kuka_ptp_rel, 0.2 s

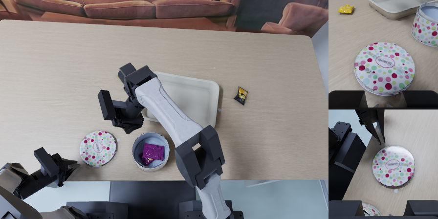R joints 34 124 113 -79 -40 -73, 296 71 122, -35 54 -77, 92 34 -18, 18. L joints 53 89 32 -48 59 107, 195 273 17, 60 -63 -49, -72 -70 1, 12. Camera 51 -35 838, 41 -2 -91, -1 -100 2

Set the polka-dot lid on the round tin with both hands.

R: PTP_REL {A1 -1.13, A2 10.36, A3 8.98, A4 -4.66, A5 -7.70, A6 -11.42}
R: GRIP(14.7)
L: PTP_REL {A1 0.47, A2 1.23, A3 0.66, A4 -0.09, A5 -0.12, A6 1.09}
L: GRIP(12.0)
